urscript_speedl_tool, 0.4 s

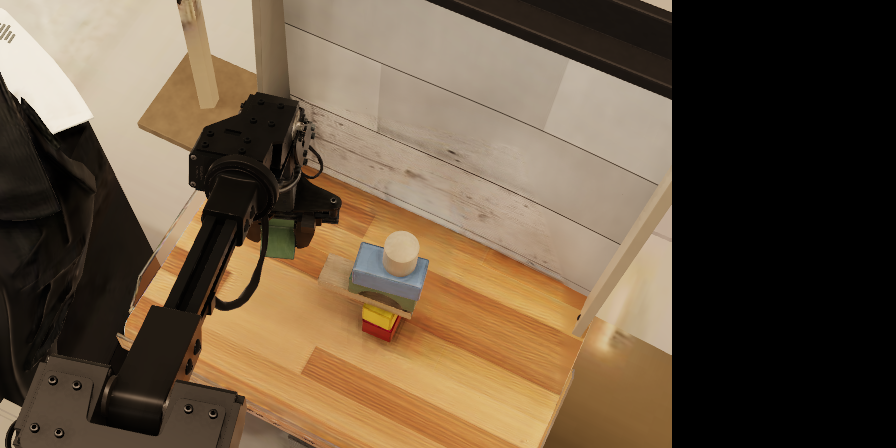R -48 733 350, -3 100 -2, -100 -2 9, 29. Camera 874, 0 90 44, 100 0 0

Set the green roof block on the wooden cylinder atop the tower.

speedl(in_tool([0.017, -0.116, -0.137, -0.01, 0.00, 0.00]), a=5)
rq_move(140)
